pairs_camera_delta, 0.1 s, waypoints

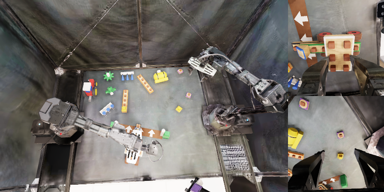R 304 -110 970, -1 42 91, 81 54 -24, 64. L -51 273 872, 1 42 91, -17 89 -41, 45. Camera 1033, 0 -42 -91

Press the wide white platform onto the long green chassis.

R: position x=+0 y=+0 z=+0 rotation rx=+0.1 ry=+0.4 rz=+0.0 grip=+1 | L: position x=-5 y=+1 z=+7 rotation rx=+0.3 ry=-0.1 rz=-0.4 grip=-45
